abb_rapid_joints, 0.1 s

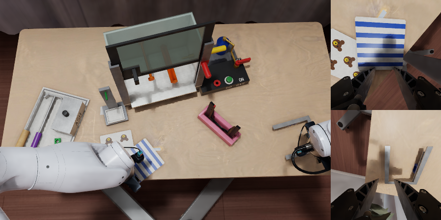R joints -37 -6 13 -101 -21 10 69, 330 -464 77, 6 -25 -96, 97 23 0, 36. L joints -9 -55 51 -114 -111 36 24, 291 123 14, 3 -5 -100, -81 -59 0, 45. Camera 174 7 990, 32 -2 -95, -5 -100 0
T_ROB_R: MoveAbsJ [-37.1,-6.3,13.1,-100.9,-20.7,10.2,69.0], vmax, fine, tool0;
T_ROB_R: g_MoveTo 36.2;
T_ROB_L: MoveAbsJ [-8.8,-55.5,51.0,-113.9,-111.2,36.1,23.9], vmax, fine, tool0;
T_ROB_L: g_MoveTo 45.4;

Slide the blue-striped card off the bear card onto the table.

T_ROB_R: g_MoveTo 36.0;
T_ROB_L: MoveAbsJ [-7.0,-58.6,48.1,-112.1,-118.4,35.0,28.5], vmax, fine, tool0;
T_ROB_L: g_MoveTo 45.1;
